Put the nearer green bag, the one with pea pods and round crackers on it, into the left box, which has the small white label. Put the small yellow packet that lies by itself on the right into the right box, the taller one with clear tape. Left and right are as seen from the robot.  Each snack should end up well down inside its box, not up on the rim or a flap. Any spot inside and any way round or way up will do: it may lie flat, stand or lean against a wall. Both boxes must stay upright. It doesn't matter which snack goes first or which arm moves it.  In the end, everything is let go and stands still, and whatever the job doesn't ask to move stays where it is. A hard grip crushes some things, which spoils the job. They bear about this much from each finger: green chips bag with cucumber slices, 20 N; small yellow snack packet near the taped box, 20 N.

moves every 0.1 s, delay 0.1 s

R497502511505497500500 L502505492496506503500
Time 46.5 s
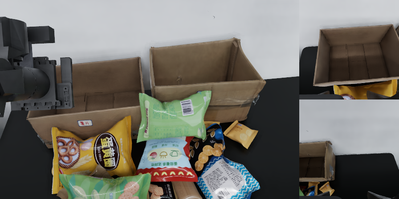C547 R595569354496566575600501504074 L445602344498569572600499503073

R495503521511495499500 L504509483492512507500
R491519518510492499500 L509511476489518509500
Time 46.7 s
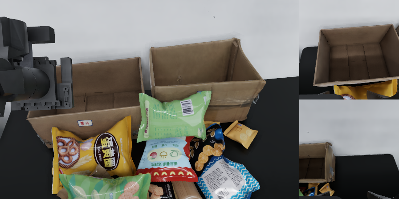C547 R595568355496563577600501504074 L445602344498569572600500502073

R488535510505489500500 L515512470487523509500
R484542504503486500500 L520512467486526509500
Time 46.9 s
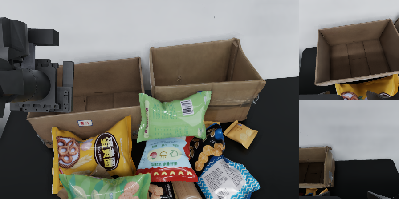C547 R594571357495559580600500506074 L446603342500571570600505494073

R482540502504484501500 L521512465486527509500
R481538501505484501500 L520512464486527509500
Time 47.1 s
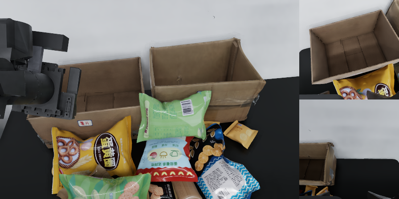C547 R593578356491560580599500511074 L448603339505574567598509483073

R480535500506484501500 L519512464485527509500
R480535500506484501500 L518512464485527509500
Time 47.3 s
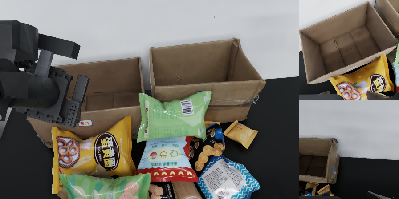C547 R591584355486558580598501517074 L451604335510577563595512470073

R480537500506484501500 L518512465485528509500
R480538500506483501500 L518513465486528510500
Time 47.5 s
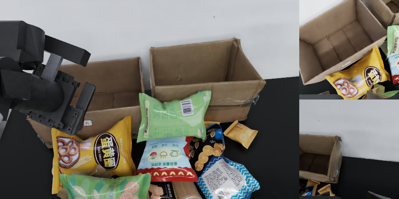C547 R589589355481556581597501523074 L454604331513581558590515458073

R479539499506483501500 L517512465486528510500
R479538499506483501500 L516511466486527510500
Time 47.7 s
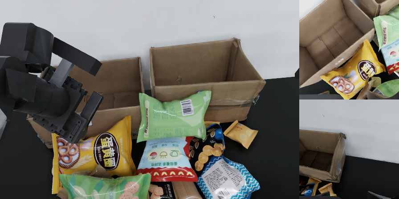C547 R587595354475554580596501529074 L457605328517584552583517446073

R480537499506483501500 L514510467486527510500
R480537499507483501500 L513511469486526510500
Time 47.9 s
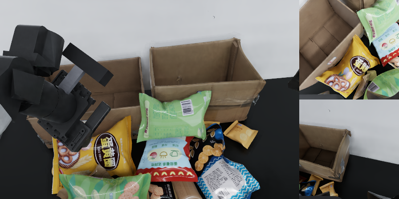C547 R585601354470552580594501535074 L459606324519587546574518436073

R480537498507484501500 L512513470486526510500
R480537497507484501500 L513515471485525510500
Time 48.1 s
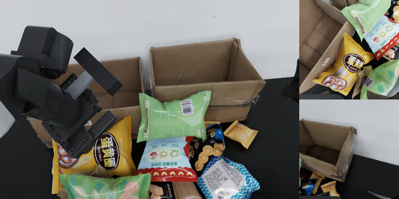C547 R583607353464550579591500541074 L462606321521589541565519426073

R480536497507484501500 L514517473486524510500
R480539494505484502500 L515521472485524510500
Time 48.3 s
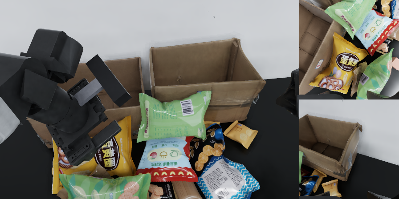C547 R581613353460548578589500546074 L464606318522591536555519418073

R480543491503484502500 L515526470485524511500
R484535492501487501500 L508524474487517510500
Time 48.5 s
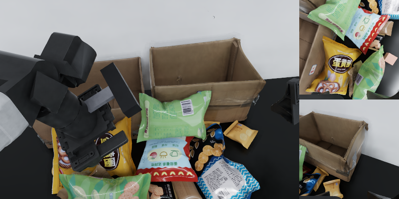C547 R579617352455545577586499551074 L468607316523592530544518412073

R484538491499487501500 L505528474486516511500
R485539491498488501500 L501531474486515512500
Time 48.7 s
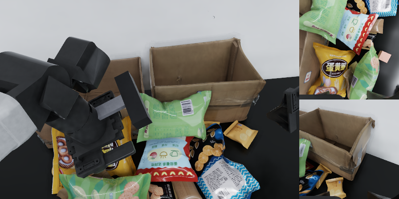C547 R577621352451543575583499555074 L471608313524593527535517408073

R486543489496488501500 L501532475486516512500
R487543487495489501500 L499531476486514512500
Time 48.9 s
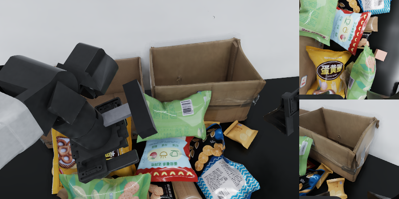C547 R575625351447542574581498559074 L473610311523595522527516405073

R488537487495491501500 L497527480487511512500
R489532488496492501500 L496525482488509511500
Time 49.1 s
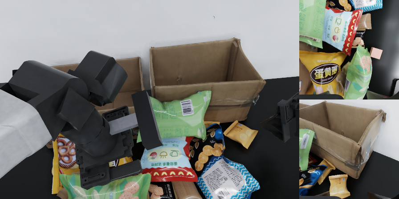C547 R574629350445543571579500561074 L474612309522596518521514403073

R490529488496493500500 L494523483489508510500
R491528488495493500500 L492522483490507510500
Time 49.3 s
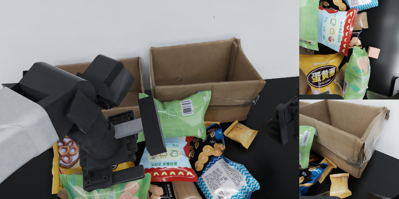C547 R574631350443543570578500563074 L475614308521596516516513402073

R491528487495493500500 L492521484490506510500
R492528487494493500500 L493521484490506510500
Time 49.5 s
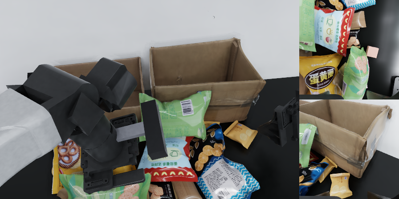C547 R573633350443543570577500564074 L476615308520597515514512402073

R492529486494493500500 L493521484490506510500
R492529485494494501500 L492521484490506509500
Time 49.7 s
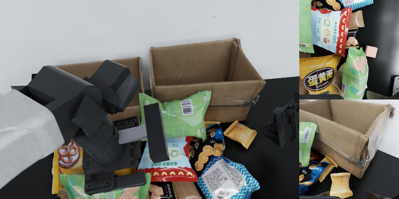C547 R573634350442543569576500565074 L476615307520597514511512401073

R493527485494495501500 L491519485490505509500
R494524486494495500500 L490517487491503508500
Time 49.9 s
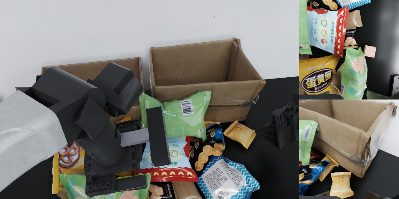C547 R572635350441543568575500566074 L476616307519597513509511401073

R494520487494496500500 L490517487491503508500
R494519487495496500500 L490516487491502508500
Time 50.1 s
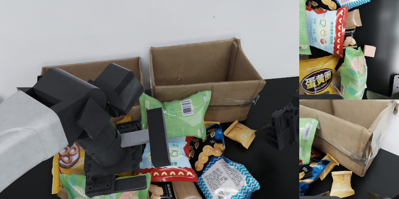C547 R572636350440543568575500566074 L476616306519597512509511401073

R494519487494496500500 L490516487491502508500
R495519487494496500500 L492514489492502507500
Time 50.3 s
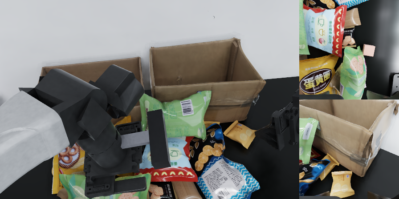C547 R572636350440543568575500566074 L476617306517598510508509401073

R495518488494496500500 L494508492495501504500
R497513491496498500500 L497502497
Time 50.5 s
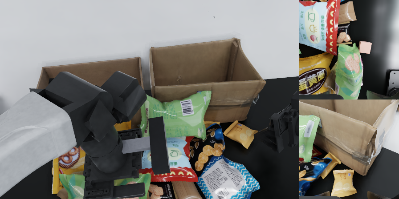C547 R571638348439544566574501567074 L474620304513599505507504400073

R498507495
R499502498
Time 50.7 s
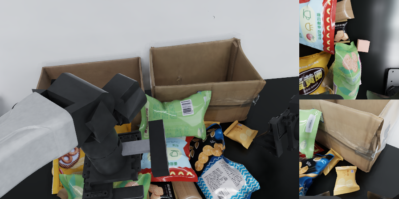C547 R571641347438546564573503568074 L474620303512599503506503400073

hold
hold
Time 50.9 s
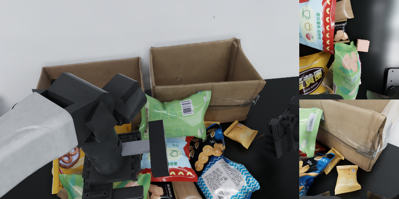C547 R571641346438546563573503569074 L474620303512599503506503400073

R492502512502500500500 L502509506503500499500
R482504524505501501500 L504519511504501498500
R481503529506502501500 L505522514505501498500
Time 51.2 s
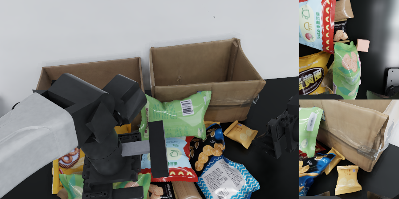C547 R569643347437547562571504570074 L473622303511599503506502400073

R484498535508505501500 L507524515505500497500
R490491539510507501500 L509522516506500496500
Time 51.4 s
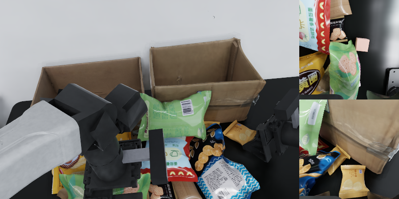C547 R565647347435548559569505572074 L473626302511599502505501400073

R493488538510507502500 L508520514505500497500
R495491533508507502500 L508517512504500497500
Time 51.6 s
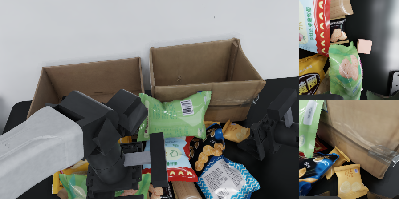C547 R562649350435547560569503572074 L473629303511599503504502400073

R498494528506507502500 L508513512504499497500
R499494524505506501500 L507509511504499497500
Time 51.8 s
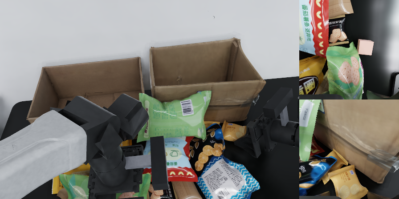C547 R561650353435545561569502572074 L473632303511599503504502400073

R500494520503506501500 L506507509503499498500
R501494518503506501500 L505505507502499498500
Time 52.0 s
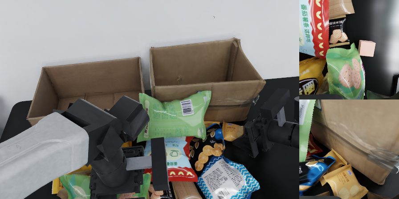C547 R561651353435546561570502572074 L474633304511599503504503400073

R501493517503506501500 L504504507
R502495514501506501500 L503503506
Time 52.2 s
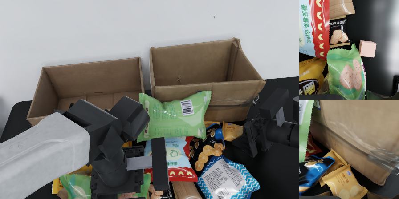C547 R560652354436545562570502572074 L474634304511599503504503400073

R503496511500505500500 L504503506502499498500
R504497509499505500500 L504503506502499498500
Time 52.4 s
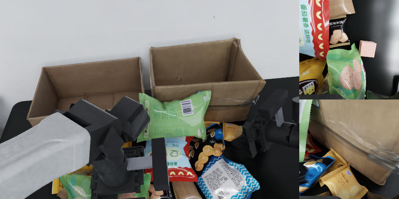C547 R560652354436546562570502571074 L474634304511599503504503400073

R504499508498505500500 L504502506502499498500
R504498508498505500500 L504502506502499498500
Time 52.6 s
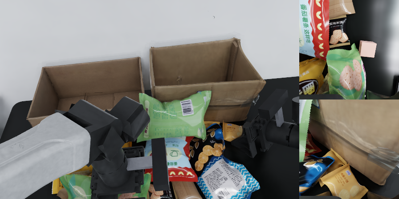C547 R560652354436546562570502571074 L474634304511599503504503400073

R504498508498505500500 L504502505
R504498508498505500495 L502501504502499499495
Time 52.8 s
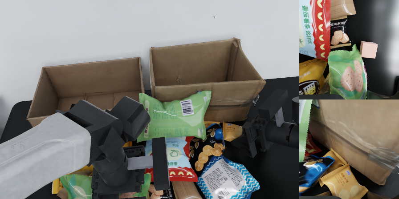C547 R560652354436546562570502571074 L474634305512599504504504400073

R504498508498505500495 L501501502501500499495
R504498509498505500492 L501500501501500499492
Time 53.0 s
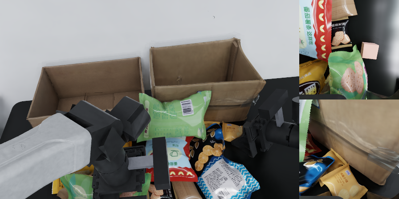C547 R560652354436546562570503571069 L475634305512599504504504400069

R504498508499505500492 L501500501500500499492
R503499506499504500492 L501499501500500499492
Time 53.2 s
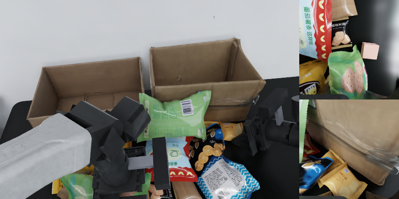C547 R561652355437546562571503570062 L475635305512599505504504400066

R502501502499502500492 L500499501500500500492
R501501501499501500492 L500499500500499500492
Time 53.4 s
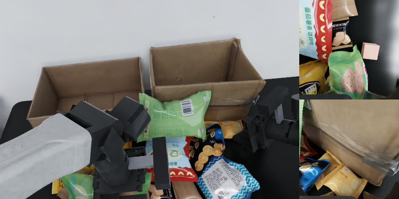C547 R561652356438546563573503568056 L475635305512599505504505400064

R501500501500500500492 L499499500500499500495
R500499501500500500492 L499499500500500500495
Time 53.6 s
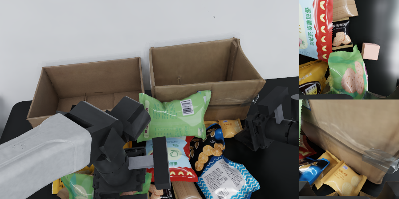C547 R561652356439547563573504568047 L475635305512599505504505400063

R500499501501500500492 L499499500500500500506
R500499501501500500492
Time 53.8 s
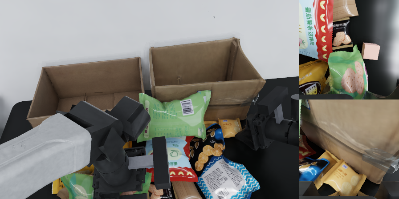C547 R561652356439547563573504568037 L475635305512599505504505400063

R500498501501500500495
R500498501501500500495
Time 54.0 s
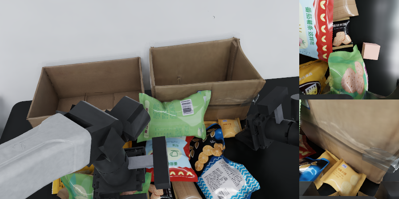C547 R561652356439548563573504568033 L475635305512599505504505400063

R500498502502500500492
R500498502502500500492
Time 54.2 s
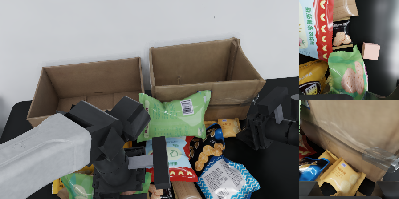C547 R561652355439548563573505568030 L475635305512599505505505400063

R500498502502500500492
R500498502502500500492
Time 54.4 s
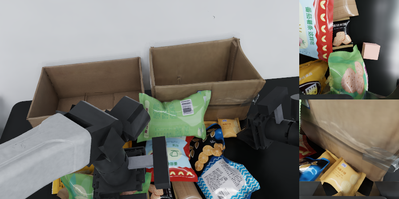C547 R561652355439548563573505568026 L475635305512599505505505400063

R500498502502500500495
R500498502502500500492
